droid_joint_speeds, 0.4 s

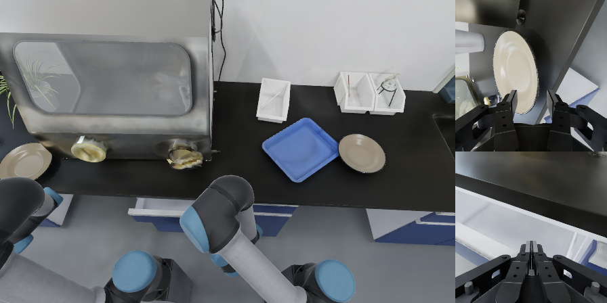R joints -128 -26 129 -250 -110 13, 290 158 -60, 75 41 -52, 48 -88 0, 1. L joints -118 -60 119 -192 -117 116, 284 868 117, 69 31 -65, -59 -27 -76, 40. Camera -98 38 1069, 53 0 -85, 4 -100 2

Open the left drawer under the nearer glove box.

[0.25, 0.03, 0.20, -0.19, 0.04, 0.00, 1.00, 0.00, 0.00, 0.01, 0.00, 0.00, 0.00, 0.53]
